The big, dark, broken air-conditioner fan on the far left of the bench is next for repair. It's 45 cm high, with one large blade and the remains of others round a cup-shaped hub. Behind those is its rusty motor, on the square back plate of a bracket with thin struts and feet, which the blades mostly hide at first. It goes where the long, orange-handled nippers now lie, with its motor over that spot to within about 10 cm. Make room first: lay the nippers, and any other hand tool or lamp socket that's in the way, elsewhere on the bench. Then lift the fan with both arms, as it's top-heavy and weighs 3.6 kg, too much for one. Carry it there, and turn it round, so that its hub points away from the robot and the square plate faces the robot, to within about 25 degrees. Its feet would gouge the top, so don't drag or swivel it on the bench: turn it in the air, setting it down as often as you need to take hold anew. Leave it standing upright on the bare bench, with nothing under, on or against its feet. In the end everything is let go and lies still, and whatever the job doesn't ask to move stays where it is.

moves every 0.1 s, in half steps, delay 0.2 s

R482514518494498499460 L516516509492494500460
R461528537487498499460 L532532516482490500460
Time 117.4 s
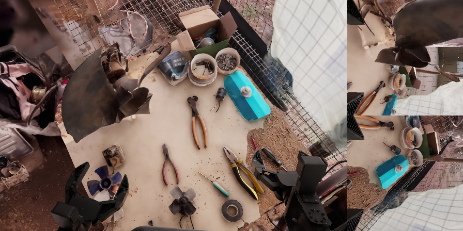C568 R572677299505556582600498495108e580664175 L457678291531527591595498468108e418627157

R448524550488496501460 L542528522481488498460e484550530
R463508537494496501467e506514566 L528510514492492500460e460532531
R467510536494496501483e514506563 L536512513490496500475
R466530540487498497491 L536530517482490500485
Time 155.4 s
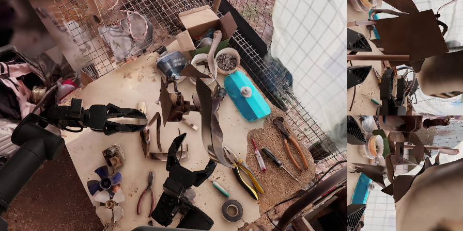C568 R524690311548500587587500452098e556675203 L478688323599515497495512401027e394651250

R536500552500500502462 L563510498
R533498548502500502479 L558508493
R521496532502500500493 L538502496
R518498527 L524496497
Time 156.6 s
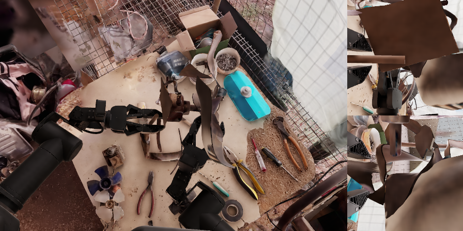C568 R533691327547501588588501453055e559675211 L493690324599515499497512401027e398654251

R507492513
R506494509
R503494505
hold
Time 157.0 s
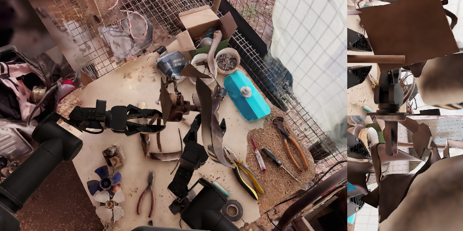C568 R534690329547500588588501453055e560674213 L493690324599515499497512401027e398654251

hold
hold
hold
hold
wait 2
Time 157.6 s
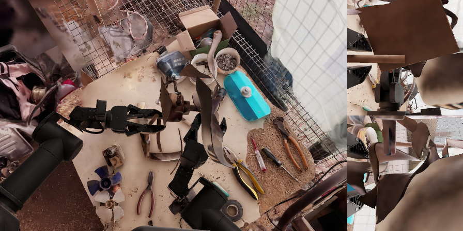C568 R534690330547500588588501453055e560674214 L493690323599515499497512401027e398654251

R500500500500500500483 L500500500500500500473
R500500500500500500483 L500500500500500500473
R500500500500500500487 L498500498500500500482
R500500500500500500495 L498502500500500500488
L498502500500500500488
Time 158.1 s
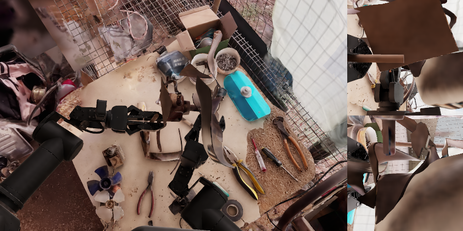C568 R534690330547500588588501453041e560674214 L494689323599515498496512401012e398654251

L498502500500500500488
hold
R500496500 L498496500
R500490500 L498492500
R502486500 L500486500
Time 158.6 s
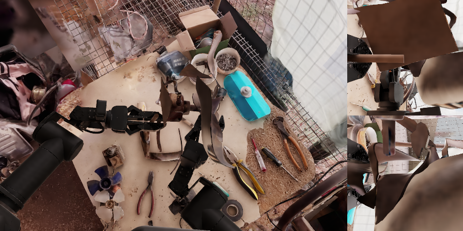C568 R534690330547500588588501453039e561674214 L494689323599515498496513401012e398654251

R502486500 L500480502
R502484500 L498474502
R502478500 L499470504
R502472500 L501466506
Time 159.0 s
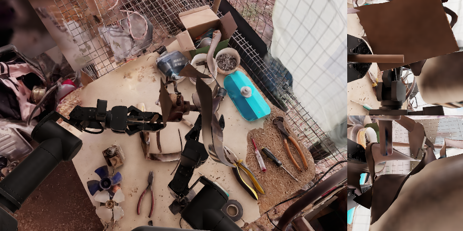C568 R534689330547502588588500453038e561674213 L493689323599517498496511401012e397654251

R504466501506502501500 L502462508
R505468503507502503500 L502464508505500495490
R503470505509502502500 L502466510507500494490
R505472505508502500500 L502468510507500494490
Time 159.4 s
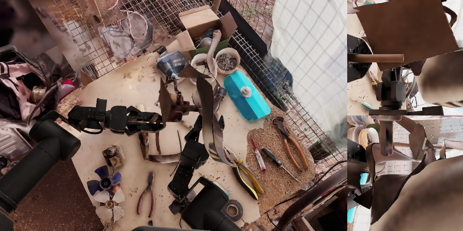C568 R534688329547503588588499453038e562674213 L493688322598518497496509401012e396652251

R505472505508502500500e508498510 L502468510507500494490
R505472505508502500500 L502468510507500494490
R504470507508500500500 L503468512507498494490
R503476505506500501500 L502474510505498495490
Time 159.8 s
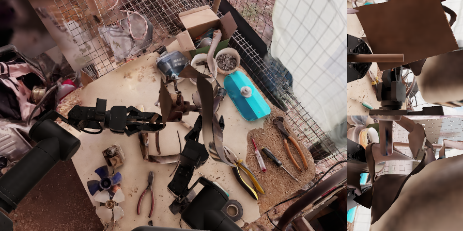C568 R534688329547503588588499453038e562674213 L493688322598518497496510401012e396652251

R503486503 L502482508
R502494502 L501490504
R502496500 L501494504
L500496502
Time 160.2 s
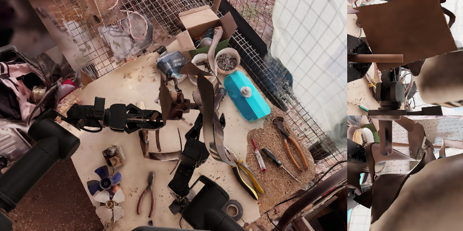C568 R534685330547501588588501453038e563674214 L493685323599516498496512401012e395652251

hold
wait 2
R501496504500498500500 L502494502500496500490
R502492508500494500500 L504490499500492500490
R502492518498484500500 L508490498500486500490
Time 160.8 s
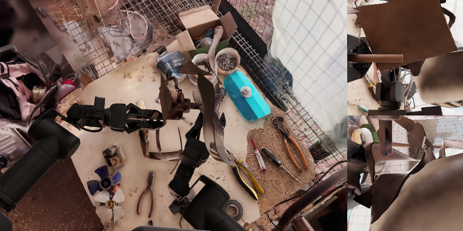C568 R535685330547500588588501453038e564674214 L494685323599516499497512401012e395652250

R503494524498480500500 L511492495498480500490
R507492531500474498500 L514492491500474500490
R504490536500468498500 L518490488500470500490
R504494536500468500500 L522494487500468500490
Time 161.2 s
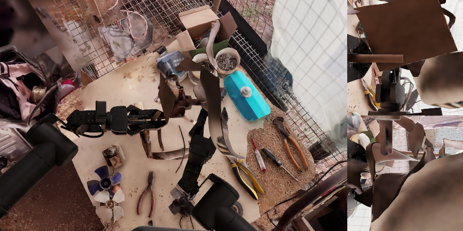C568 R535682334536500593593501464038e570672214 L495682323598516511509512401012e391650246

R504496536500468500500 L524498487502470500490
R500498539500468500500 L524500487502470498490
R498496539500468500500 L524498487502468500490
R496496540500466500500 L526496488502468500490
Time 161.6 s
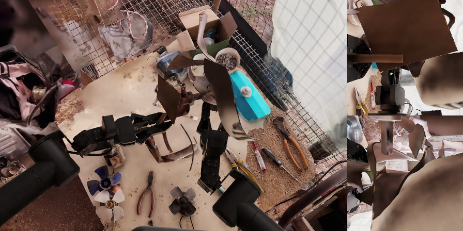C568 R535682342512501599599500488038e582669216 L499682322593516534533512406012e387648238

R496496540500466502500 L530496487502470500490
R494494540502466502500 L532494487504470499490e528536459
R492494539502466502500 L533494484504468499490e538544457
R488492537502466502500 L534492486503468497490
